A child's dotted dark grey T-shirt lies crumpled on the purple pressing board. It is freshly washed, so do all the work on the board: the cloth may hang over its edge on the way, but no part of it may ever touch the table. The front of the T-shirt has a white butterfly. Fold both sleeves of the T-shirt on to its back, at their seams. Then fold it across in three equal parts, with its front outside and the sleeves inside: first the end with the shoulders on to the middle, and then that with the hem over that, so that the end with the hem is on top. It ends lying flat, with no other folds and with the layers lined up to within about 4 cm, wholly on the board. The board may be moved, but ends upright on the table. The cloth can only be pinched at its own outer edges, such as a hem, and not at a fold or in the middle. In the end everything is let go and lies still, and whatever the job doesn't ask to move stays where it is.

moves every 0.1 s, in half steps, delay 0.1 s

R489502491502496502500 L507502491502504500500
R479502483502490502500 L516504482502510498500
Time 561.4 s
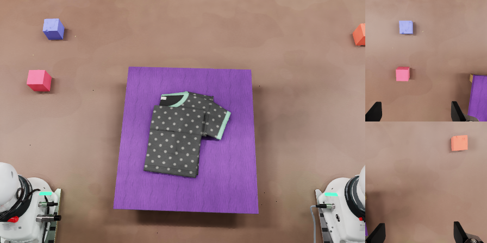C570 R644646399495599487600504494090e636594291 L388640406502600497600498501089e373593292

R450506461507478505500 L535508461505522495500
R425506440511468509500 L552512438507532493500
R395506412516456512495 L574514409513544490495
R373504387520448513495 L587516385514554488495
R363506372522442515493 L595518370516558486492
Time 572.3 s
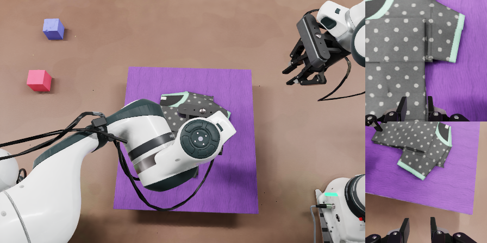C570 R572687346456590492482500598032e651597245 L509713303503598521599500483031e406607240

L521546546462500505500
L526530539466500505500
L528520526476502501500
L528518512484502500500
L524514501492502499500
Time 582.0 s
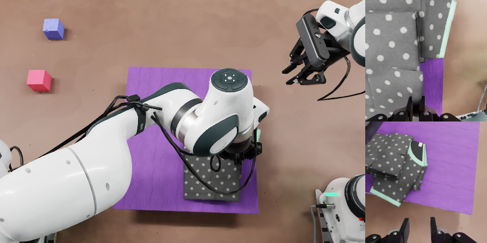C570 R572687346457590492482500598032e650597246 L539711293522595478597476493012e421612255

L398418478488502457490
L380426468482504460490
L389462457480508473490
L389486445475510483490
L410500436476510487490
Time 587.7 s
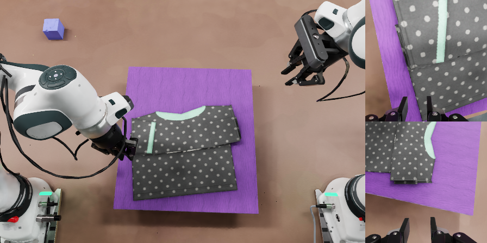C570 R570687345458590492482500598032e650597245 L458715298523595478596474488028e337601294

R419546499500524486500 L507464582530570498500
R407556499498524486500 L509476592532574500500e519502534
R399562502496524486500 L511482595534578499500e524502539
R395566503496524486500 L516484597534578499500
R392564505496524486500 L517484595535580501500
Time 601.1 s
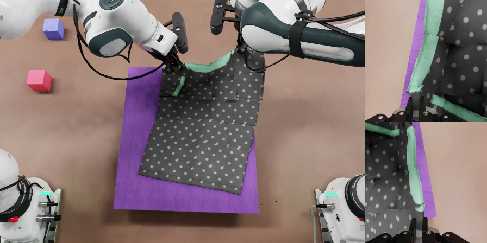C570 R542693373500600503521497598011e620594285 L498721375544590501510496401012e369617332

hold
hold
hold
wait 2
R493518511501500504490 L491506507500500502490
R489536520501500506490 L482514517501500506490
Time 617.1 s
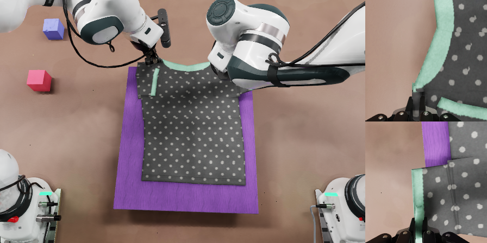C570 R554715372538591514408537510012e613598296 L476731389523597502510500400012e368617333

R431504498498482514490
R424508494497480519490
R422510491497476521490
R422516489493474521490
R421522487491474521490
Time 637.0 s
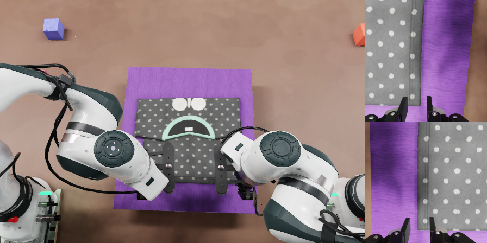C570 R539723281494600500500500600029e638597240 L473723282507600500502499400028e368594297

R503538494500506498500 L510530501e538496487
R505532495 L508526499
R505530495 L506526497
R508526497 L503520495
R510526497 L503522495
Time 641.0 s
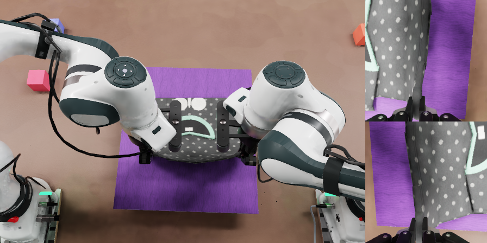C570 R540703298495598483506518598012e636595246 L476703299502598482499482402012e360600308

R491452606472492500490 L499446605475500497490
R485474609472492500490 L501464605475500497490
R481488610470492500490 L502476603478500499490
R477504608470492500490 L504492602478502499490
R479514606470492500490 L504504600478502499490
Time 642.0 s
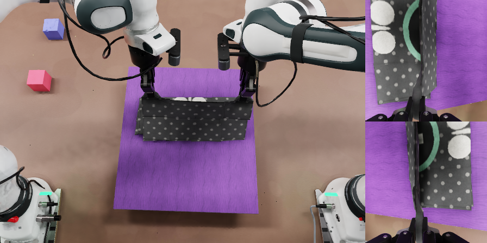C570 R543702338495592460506540592012e621594283 L476700341503592461499461408012e366609324

R479572570474492504490 L504586556473502498490
R480572555477492505490 L502592546474502500490
R480572547477492505490 L502598540476502499490
R481562537480492505490 L500592532480502501490
R482552529482492504490 L499586524484502502490
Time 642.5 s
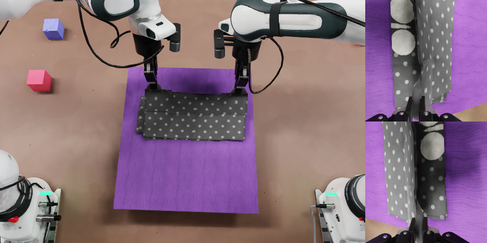C570 R543717351495586450505550586012e615601303 L477712353505586449498449414012e370620335

R482528517487492506490 L498564512490502501490
R483512510491494505490 L497546505494502503490
R487510506495494505517 L494532499496504503517
R488508502497494505518 L490526497499504504517
R490508499497494505518 L490526497501504504517
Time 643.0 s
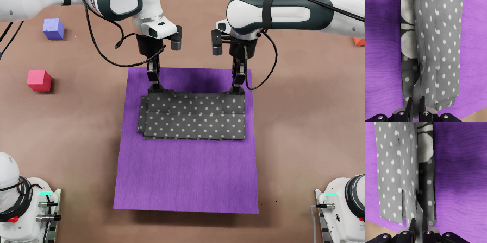C570 R542721354495584446505555584017e613606310 L478718355506583444498444417016e372627340

R488506500497494505507 L488528498501504504508
R486504500497496505500 L491526495
R486498502 L495520493
R488496500 L499512492
R492494497 L501504494
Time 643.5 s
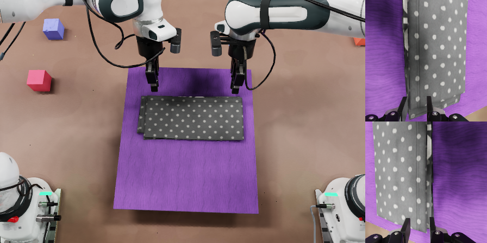C570 R541723354495583445502556583029e612607312 L476721355503583444496444417028e372629342

R497492494 L502498498
R501494494 L500492500
R503494494 L498492502
R503472495 L496470503
R502446498 L495448505
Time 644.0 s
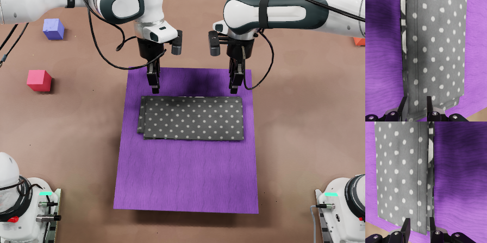C570 R540722354495583444501556583029e612607312 L477721354504582444497444417028e371630342

R511410490508502503507 L481412495508496499507
R522380483517502506507 L471386484516496498507e459402425
R545360459536504513524 L448376459535492491525e423352367
R544390455532504512518 L441412456534492495518
R566394436545506516517 L425432442542490496517
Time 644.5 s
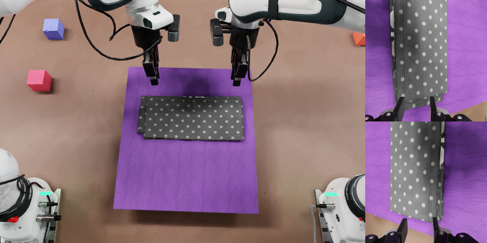C570 R541707354493586449498551586044e615602304 L478702354511585449495449414043e364623337

R557438448536506513500 L428478448537490503500
R568434440547506518518 L431478441538488499518
R554458454534506515518 L443490452532488498518
R563438449545506520516 L440470444537486493517
R551456463534508515500 L450482461531488494500
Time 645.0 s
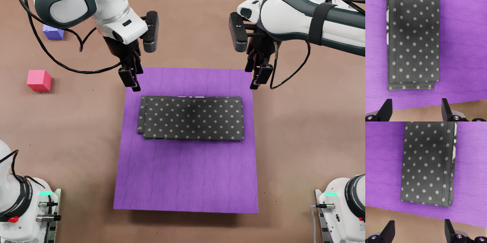C570 R548692346487594469495531595071e625593274 L467688344517594472497472404069e347607315

R559444459541508518514 L449468457537488491514
R564432455545508522514 L450454448538490485514
R557440460541506520517 L459454449532492483517
R552448464537506519500 L465462454524494483505
R535470473526506514500 L478486471510498484500
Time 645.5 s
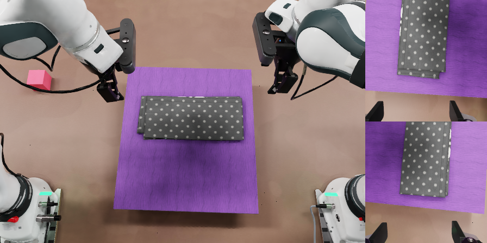C570 R556680340480597490494509599088e633595249 L458678336521598498503497400087e332606299

R520490483516504514500 L490504483503500490500
R509502493508504511500 L501516490497500492500
R504506499504504512500 L507518493
R500506502504502512500 L508518497
R498504500504502512500 L508518499
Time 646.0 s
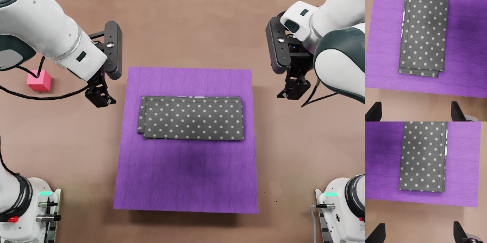C570 R560677338478598498495501600090e637599237 L455676334525597502504501400089e324610296

R502502498503502508500 L506516499
R501500494 L504512499
R503496494 L502506500
R501494494
R502496498
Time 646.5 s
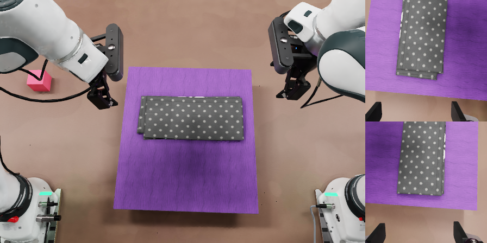C570 R560678338474597498496500600090e639599237 L456678333527596501504499400089e324610296

hold
hold
hold
hold
hold
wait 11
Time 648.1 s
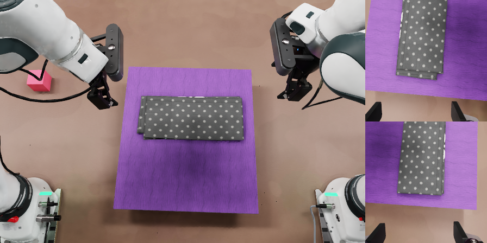C570 R560678337474597499496500600090e640600235 L456678333527596501504499400089e324610296

hold
R498496502
R498496502
R500494502
R500496500
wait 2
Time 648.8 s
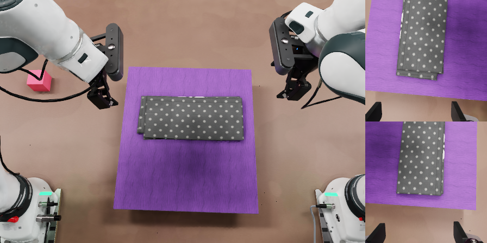C570 R560678338474597499496500600090e639599236 L456678333527596501504500400089e324610296

hold
hold
hold
hold
hold
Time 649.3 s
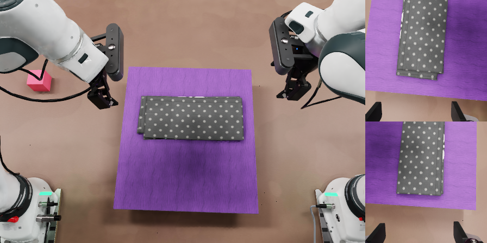C570 R560678338474597499496500600090e639599236 L456678333527596501505500400089e324610296

hold
hold
hold
hold
hold
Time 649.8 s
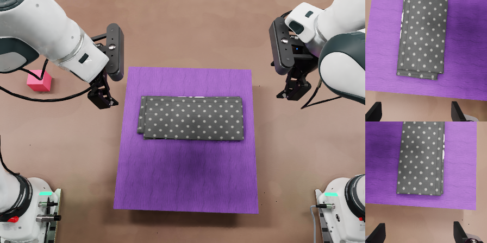C570 R560678338474597499496500600090e639599236 L456678334526596501504500400089e324610296

hold
hold
hold
hold
hold
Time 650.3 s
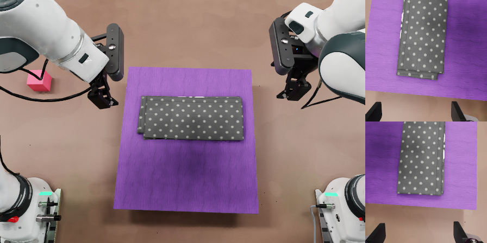C570 R560678337474597499496500600090e639599236 L456678334526596501504500400089e324610296

done
